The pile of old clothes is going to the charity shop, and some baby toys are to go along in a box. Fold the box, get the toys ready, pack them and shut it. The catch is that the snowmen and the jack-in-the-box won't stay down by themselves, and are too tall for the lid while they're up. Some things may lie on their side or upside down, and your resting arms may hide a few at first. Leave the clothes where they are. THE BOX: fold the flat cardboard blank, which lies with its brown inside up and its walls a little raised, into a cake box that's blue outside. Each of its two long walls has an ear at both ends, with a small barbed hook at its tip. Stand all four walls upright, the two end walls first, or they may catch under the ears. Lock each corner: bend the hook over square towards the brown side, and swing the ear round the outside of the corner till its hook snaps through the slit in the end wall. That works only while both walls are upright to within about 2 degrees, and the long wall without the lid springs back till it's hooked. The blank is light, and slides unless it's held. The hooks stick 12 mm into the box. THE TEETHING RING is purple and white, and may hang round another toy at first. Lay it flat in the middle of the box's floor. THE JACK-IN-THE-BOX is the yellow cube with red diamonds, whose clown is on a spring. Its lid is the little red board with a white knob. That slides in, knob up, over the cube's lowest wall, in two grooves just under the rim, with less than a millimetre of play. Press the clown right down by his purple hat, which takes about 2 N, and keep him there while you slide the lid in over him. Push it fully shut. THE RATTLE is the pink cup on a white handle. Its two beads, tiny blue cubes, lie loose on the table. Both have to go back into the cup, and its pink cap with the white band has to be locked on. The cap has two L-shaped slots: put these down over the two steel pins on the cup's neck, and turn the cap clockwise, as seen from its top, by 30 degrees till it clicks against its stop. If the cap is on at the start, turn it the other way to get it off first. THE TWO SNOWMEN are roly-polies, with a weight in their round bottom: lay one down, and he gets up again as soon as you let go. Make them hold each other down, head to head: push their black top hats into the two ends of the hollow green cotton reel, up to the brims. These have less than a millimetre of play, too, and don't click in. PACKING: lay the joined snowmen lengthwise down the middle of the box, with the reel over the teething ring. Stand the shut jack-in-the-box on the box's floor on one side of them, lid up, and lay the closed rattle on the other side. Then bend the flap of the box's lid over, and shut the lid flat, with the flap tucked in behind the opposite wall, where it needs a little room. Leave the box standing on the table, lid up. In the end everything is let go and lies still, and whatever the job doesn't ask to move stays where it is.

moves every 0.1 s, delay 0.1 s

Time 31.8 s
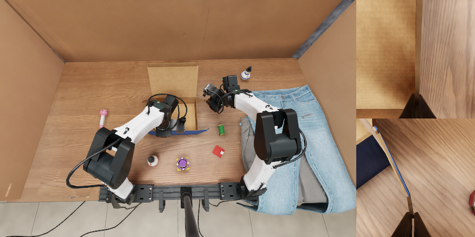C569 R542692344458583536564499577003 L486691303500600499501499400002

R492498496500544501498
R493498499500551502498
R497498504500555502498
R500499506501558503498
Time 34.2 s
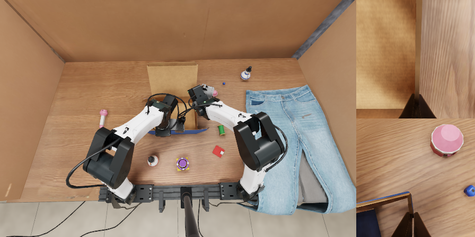C569 R536691345517580557595502469014 L486691304500600500501500400002

R501502498498499500519
R502506494497499499500
R502507494497499499500
R502507494497499499500
R501494490497499499500
R500480487
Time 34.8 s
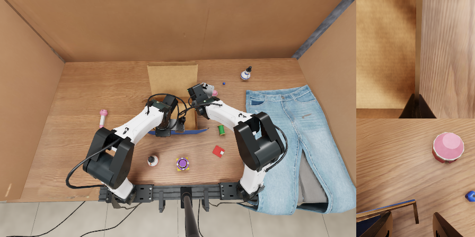C569 R537690345518581556595501469033 L486691304500600500500500400002

R497469492
R493457502504499504500
R494461522496493517500
R496472535485487527500
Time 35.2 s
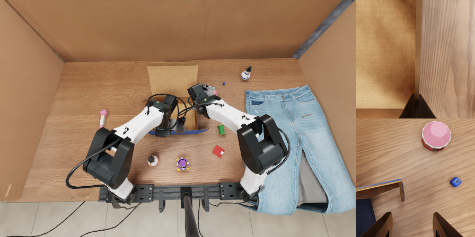C569 R537685342517585550596498471033 L486691304500600500500500400002

R498483545478482535500
R493498545473477539500
R484516528475475535500
R477520519481478531500
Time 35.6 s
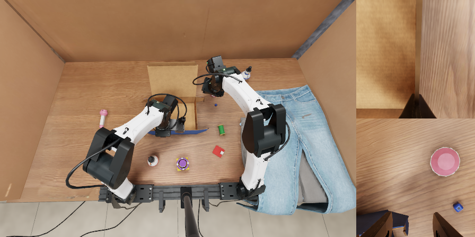C569 R543682357485596524595521477033 L486691304500600500500500400002

R477523507488483523500
R479525503493487516500
R485520498495491511500
R490515498496493507500
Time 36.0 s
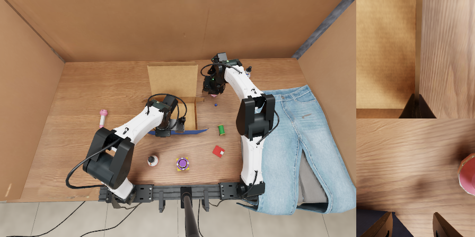C569 R539692358467594508593533485033 L486691304500600500500500400002

R493506491498496506500
R495501483500497505500
R497499473500498504500
R497489470501498504500
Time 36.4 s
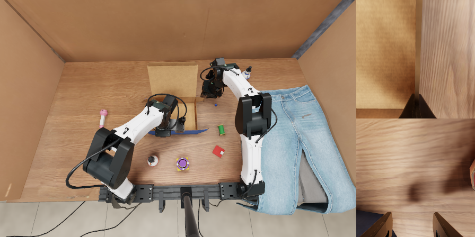C569 R539699353466594503593534486033 L486691304500600500500500400002

R493479474503499504500
R490480474503499504500
R484484476502499504500
R480487477501499504500
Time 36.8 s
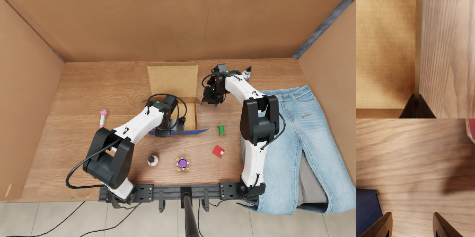C569 R539696345466594504593535487033 L486691304500600500500500400002

R478488483501499504500
R478487488501500504500
R479486492502500504500
R480487494502501503500
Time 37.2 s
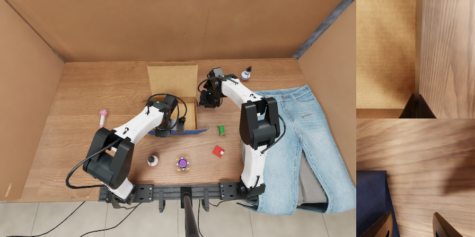C569 R534697341465594504593535488033 L486691304500600500501500400002

R481487494502501503500
R480487493501500504500
R481487493501499505500
R482487493501498506500
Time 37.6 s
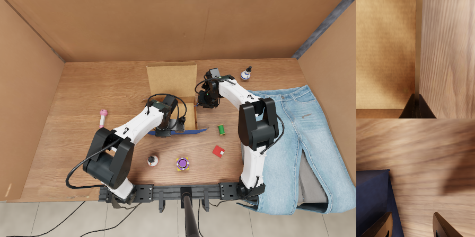C569 R533697341468595505594532486033 L486691303500600499502499400002

R492483493501498506500
R502479493501498507500
R508472493501498507500
R511467493501497507500
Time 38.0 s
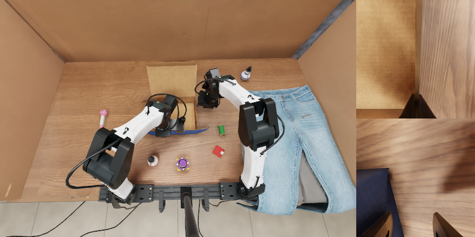C569 R534695340468595504593533486033 L486691303500600499502499400002

R510461496503498506500
R507457498504498505500
R502460501505498505500
R499463505506498505500
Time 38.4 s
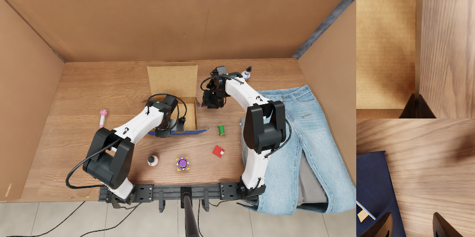C569 R538688337467594501593533485033 L486691303500600499501499400002

R498471506506498505500
R497477505505499505500
R497480505505499505500
R497480505505499504500
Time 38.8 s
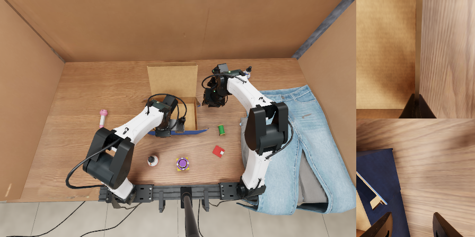C569 R538686337466594501593534486033 L486691303500600499501499400002

R498480505505499504500
R498480505505499504500
R498482505505500504500
R498488503503500503500
R498496501
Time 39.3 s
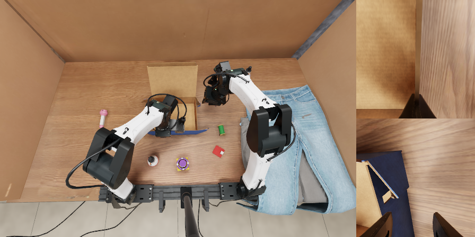C569 R537681339463593505592537488033 L486691303500600499501499400002

hold
hold
R500502500
R501502500
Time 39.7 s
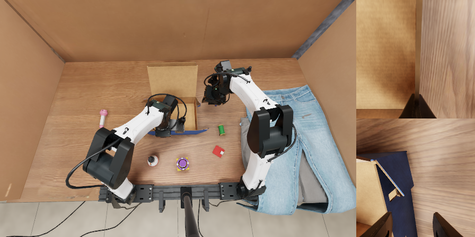C569 R537681339462592505592538488033 L486691303500600499501499400002

R501502500
R501502500
hold
R500502500
hold
R500502500
R498507516500496510500
R496511531501492521500
R494519541501489530500
R490525537499486534500
R479525523498487527500
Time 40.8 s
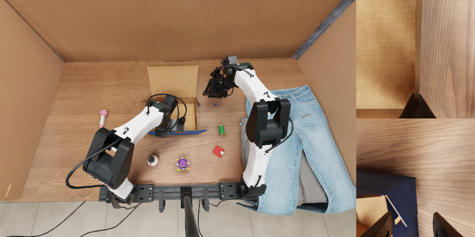C569 R539684352442581505581558494033 L486691303500600499501499400002

R471522513500490520500
R469519504500493512500
R467521500500495508500
R473519493498497505500
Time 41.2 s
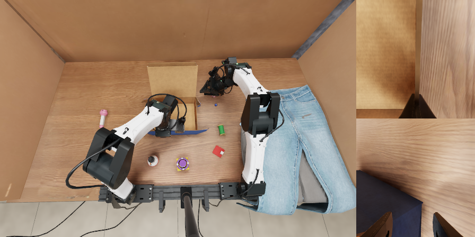C569 R533689358430571504572570503033 L486691303500600499501499400002

R482519485495499503500
R491519478492500501500
R494513479493500501500
R494504485495500501500
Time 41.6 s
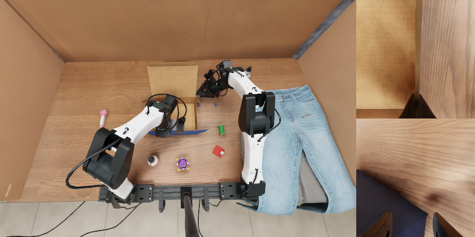C569 R530694355429571502571571502033 L486691303500600499501499400002

R493498490497500501500
R493496492
R493495492
R493496492
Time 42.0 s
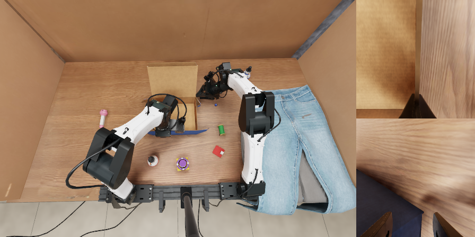C569 R530695355429571501571571501033 L486691303500600499501499400002

R493495492
R494495494
R496497496
R499499498
